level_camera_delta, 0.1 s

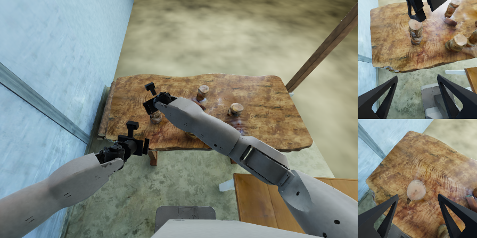R -134 644 500, -36 75 55, 83 0 56, 89. L -187 636 275, 12 77 63, 98 0 -18, 89. Head 0 58. Camera 849, 0 85 53, 100 0 0

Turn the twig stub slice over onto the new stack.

R507510483497499499501 L500500500500500500501 E500500
